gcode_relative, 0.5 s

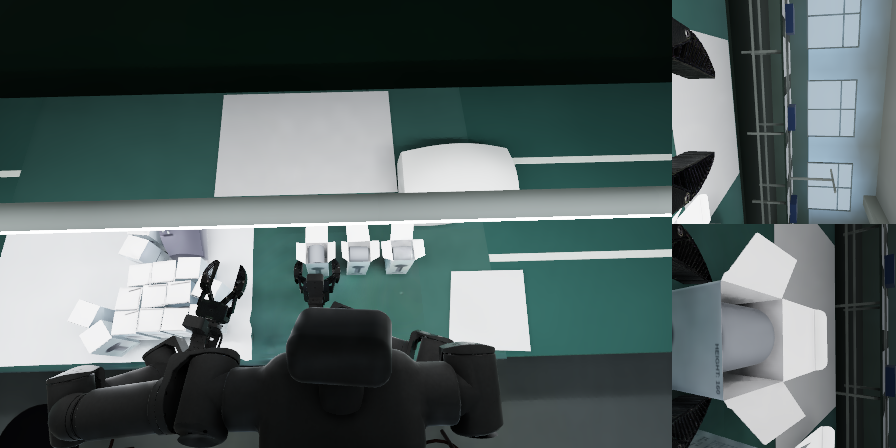R 397 59 113, 91 -1 -42, -1 -100 0, 94. L 328 300 300, 97 -23 -3, -23 -97 0, 65. Camera 31 6 1362, 36 -1 -93, -3 -100 0

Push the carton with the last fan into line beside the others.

T1 G91 G1 X-81.0 Y-50.7 Z24.5 A1.7 B0.3 C0.1 S93.6
T2 G91 G1 X0.0 Y0.0 Z0.0 A0.0 B0.0 C0.0 S65.1
